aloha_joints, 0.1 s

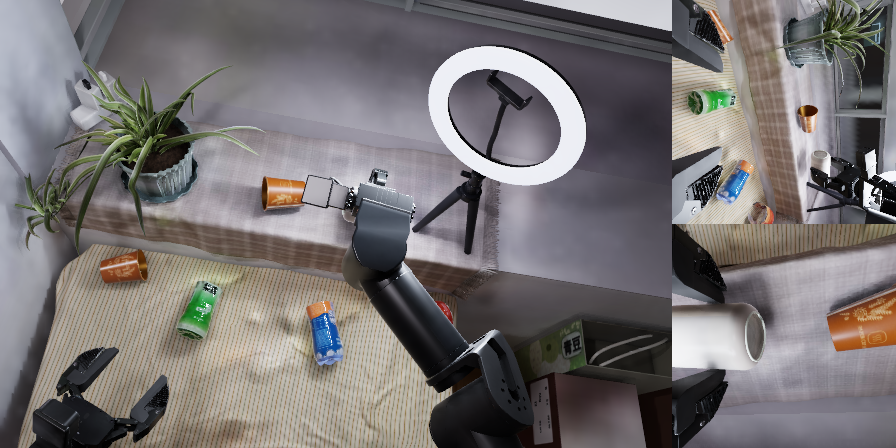R joints -68 -11 63 -62 37 49 66, 689 -117 256, 48 -4 -88, 87 -9 48, 72. L joints 54 23 18 -149 24 22 -11, 330 228 267, 87 -32 -38, -35 -94 0, 82. Camera 167 24 1144, 47 -8 -88, 11 -98 15
[0.947, 0.408, 0.318, -2.607, 0.414, 0.390, -0.189, 1.00, -1.180, -0.194, 1.102, -1.078, 0.638, 0.855, 1.146, 0.87]

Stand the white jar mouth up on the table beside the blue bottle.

[0.947, 0.408, 0.318, -2.607, 0.414, 0.390, -0.189, 1.00, -1.094, -0.271, 1.046, -1.318, 0.638, 0.964, 1.155, 0.81]
